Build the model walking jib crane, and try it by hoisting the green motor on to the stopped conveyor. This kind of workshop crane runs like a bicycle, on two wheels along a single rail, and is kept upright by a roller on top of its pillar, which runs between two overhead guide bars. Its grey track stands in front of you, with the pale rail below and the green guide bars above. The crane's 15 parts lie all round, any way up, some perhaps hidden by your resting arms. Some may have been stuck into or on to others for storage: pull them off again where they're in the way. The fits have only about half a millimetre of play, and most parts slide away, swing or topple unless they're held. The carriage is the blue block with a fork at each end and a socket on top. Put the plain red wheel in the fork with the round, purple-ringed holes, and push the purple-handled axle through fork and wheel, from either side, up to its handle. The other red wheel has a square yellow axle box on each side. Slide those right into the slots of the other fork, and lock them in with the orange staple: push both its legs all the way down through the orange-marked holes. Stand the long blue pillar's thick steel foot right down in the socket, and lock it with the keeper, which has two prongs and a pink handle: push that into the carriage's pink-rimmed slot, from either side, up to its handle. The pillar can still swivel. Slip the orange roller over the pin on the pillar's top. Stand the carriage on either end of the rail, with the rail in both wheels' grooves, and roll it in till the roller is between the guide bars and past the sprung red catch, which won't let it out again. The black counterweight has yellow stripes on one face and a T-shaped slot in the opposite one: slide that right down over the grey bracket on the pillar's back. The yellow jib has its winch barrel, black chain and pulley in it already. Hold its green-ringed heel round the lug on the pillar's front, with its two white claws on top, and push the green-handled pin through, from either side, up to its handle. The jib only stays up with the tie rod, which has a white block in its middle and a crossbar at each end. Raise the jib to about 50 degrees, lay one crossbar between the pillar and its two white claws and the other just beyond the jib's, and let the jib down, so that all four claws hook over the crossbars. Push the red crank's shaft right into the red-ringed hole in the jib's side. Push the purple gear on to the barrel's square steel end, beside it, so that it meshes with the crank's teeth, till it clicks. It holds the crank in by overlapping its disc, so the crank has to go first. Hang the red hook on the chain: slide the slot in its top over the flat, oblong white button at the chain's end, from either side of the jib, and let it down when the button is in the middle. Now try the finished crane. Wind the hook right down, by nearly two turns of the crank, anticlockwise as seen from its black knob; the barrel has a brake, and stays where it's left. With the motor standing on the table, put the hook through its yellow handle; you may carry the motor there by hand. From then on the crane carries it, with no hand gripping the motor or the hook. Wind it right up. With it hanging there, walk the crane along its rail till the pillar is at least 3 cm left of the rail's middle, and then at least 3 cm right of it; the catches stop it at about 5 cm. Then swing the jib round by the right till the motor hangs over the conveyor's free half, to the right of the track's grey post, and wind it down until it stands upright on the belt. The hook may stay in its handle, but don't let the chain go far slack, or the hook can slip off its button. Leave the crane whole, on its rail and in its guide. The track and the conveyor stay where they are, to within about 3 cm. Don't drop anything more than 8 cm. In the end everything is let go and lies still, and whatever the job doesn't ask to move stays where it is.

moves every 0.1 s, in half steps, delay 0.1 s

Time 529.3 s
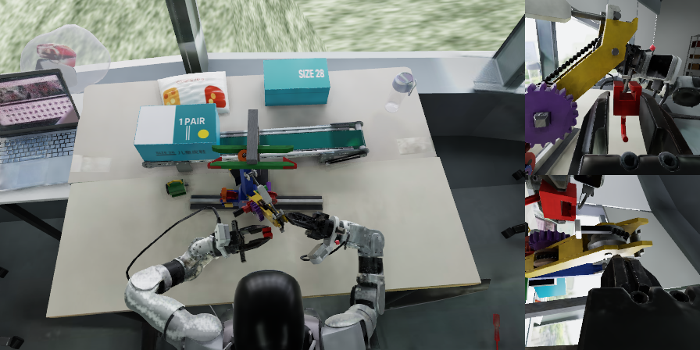C564 R510707327406474522522404480000e560733281 L502720319595477519519495402022e430712283

L516494501506502498490
L514496503
L514494503
L514492503504500499490
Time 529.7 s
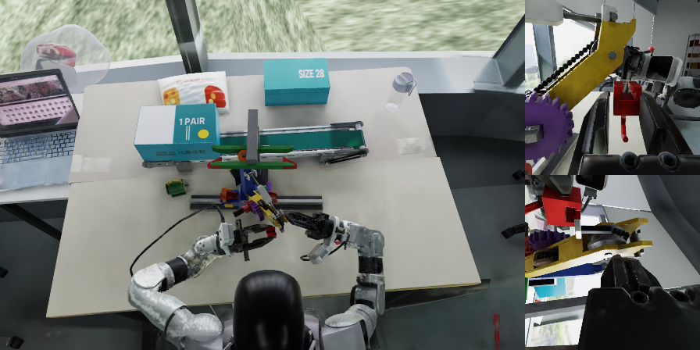C564 R510707327406474522522404480000e560733281 L504720319595476518518498402022e431713285

L510494500
L507496500
hold
hold
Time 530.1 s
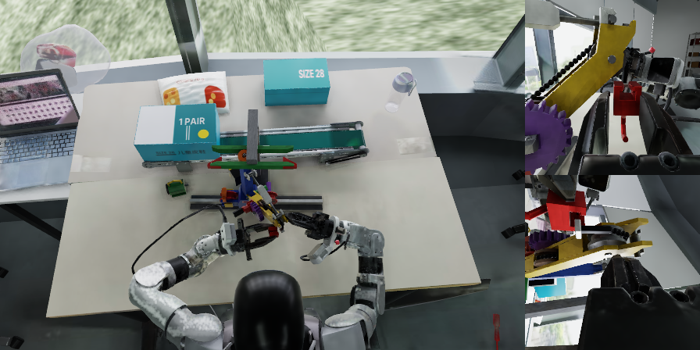C564 R510707327406474522522404480000e560733281 L505719319595476518518499402022e432713285

hold
hold
hold
hold
hold
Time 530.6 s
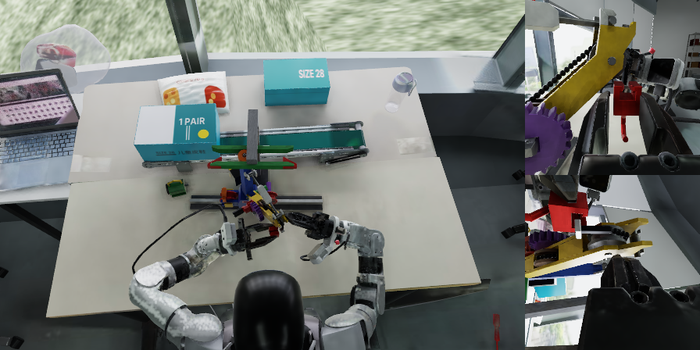C564 R510707327406474522522404480000e560733281 L505719319595476517518499402022e432713286

hold
L503500501
L503500501499502498490
L504500499
L504500502
L504500502
L503500501
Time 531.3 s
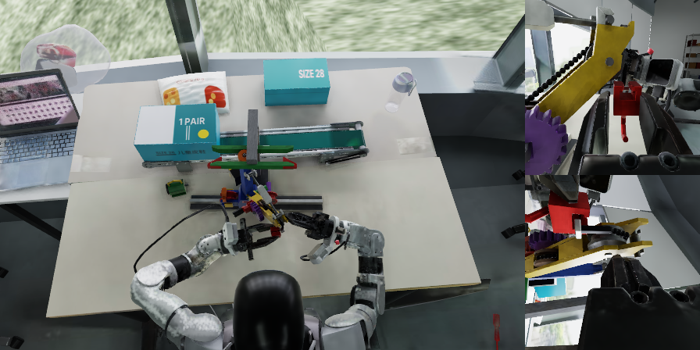C564 R510707327406474522522404480000e560733281 L507719319596475516516499401022e433713286

L503500498
L505498497
L505498494
L504498495
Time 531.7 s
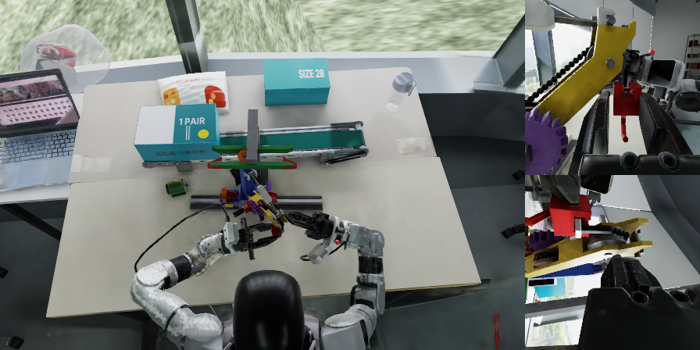C564 R510707327406474522522404480000e560733281 L507718319595475517517499401022e433713286

L504498495499496498490
L505498497499490498490
L505500497499486498490
L503500498499482498490
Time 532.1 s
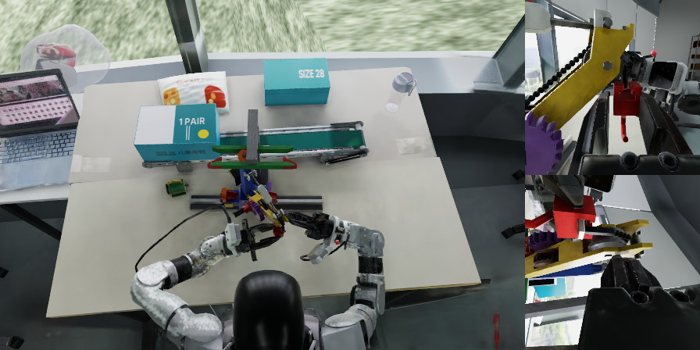C564 R510707327406474522522404480000e560733281 L508718319595475520521499402022e433713286

L501502497500480500490
L501502497500480500490
L502502496500480500490
L502502496497482499490
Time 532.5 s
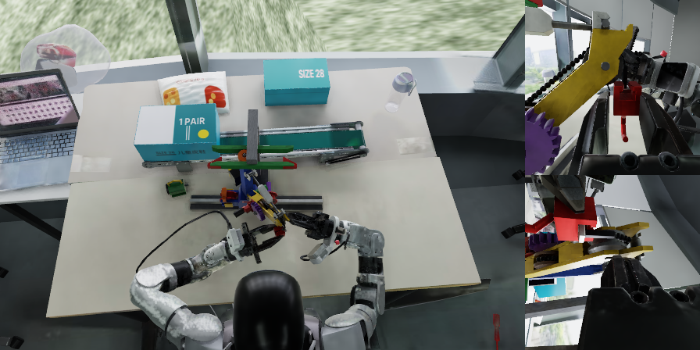C564 R510707327406474522522404480000e560733281 L509718320591474532533499406022e432714285

L502502496498482501490
L502502499498480501490
L501502497500486500490
hold
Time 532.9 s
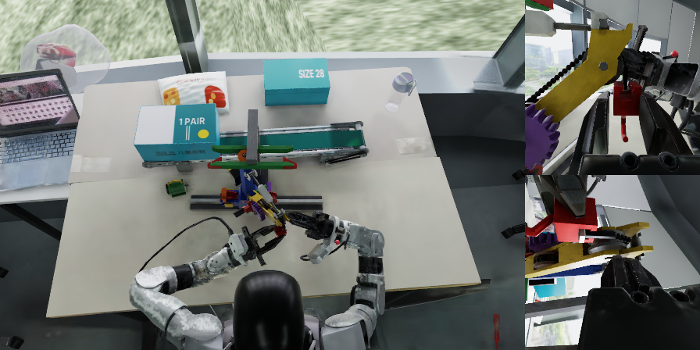C564 R510707327406474522522404480000e560733281 L509718320586475544545499411022e432715284

L499500496
L502502496
L501502497
L501502497
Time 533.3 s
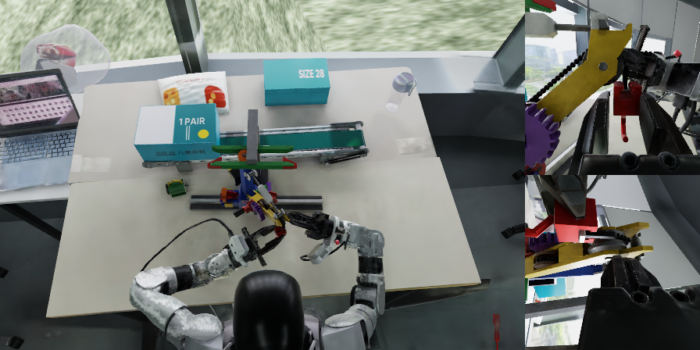C564 R510707327406474522522404480000e560733281 L509718320586475544545499411022e432715284

L499502496
hold
L499502496
L499502496
L499502496
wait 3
